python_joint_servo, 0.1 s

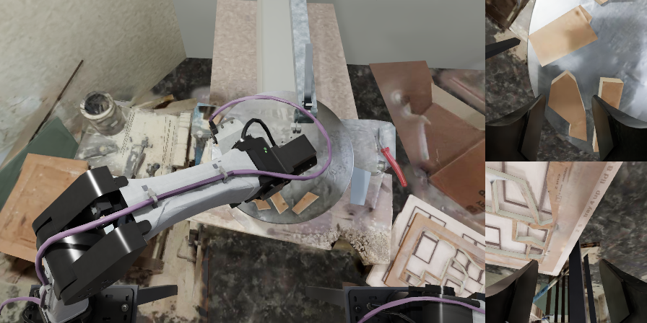R joints -98 156 66 2 0 5, -39 -600 -251, 0 -3 -100, -97 23 -1, 70. L joints -58 121 87 -55 -26 -88, 245 -5 27, 38 22 -90, 50 -87 0, 53. Camera 55 1 738, 32 0 -95, 1 -100 0
right.servo_j([-1.717, 2.726, 1.152, 0.032, -0.004, 0.083])
right.gripper.move(0.070)
left.servo_j([-1.015, 2.119, 1.521, -0.956, -0.452, -1.538])
left.gripper.move(0.053)

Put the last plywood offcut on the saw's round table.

right.gripper.move(0.071)
left.servo_j([-0.972, 1.884, 1.452, -1.108, -0.465, -1.486])
